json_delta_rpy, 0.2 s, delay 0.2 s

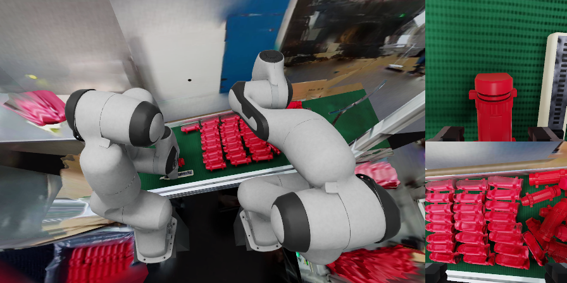R 329 -221 309, 0 2 -100, 3 -100 -2, 78. L 265 144 39, -1 0 -100, -100 -8 1, 50. Camera -195 -17 1101, 46 -3 -89, -9 -100 -2

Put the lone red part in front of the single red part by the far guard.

{}
